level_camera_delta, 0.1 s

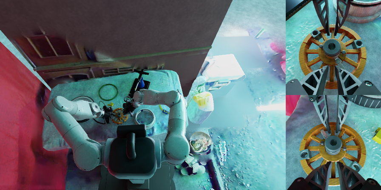R -143 1270 564, -58 80 -17, -30 -1 96, 12. L -228 1268 538, 50 85 18, 31 2 -95, 13. Camera 1320, 0 86 50, 100 0 0

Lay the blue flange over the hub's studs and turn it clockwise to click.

R516478505500500499501 L486477495500500500501
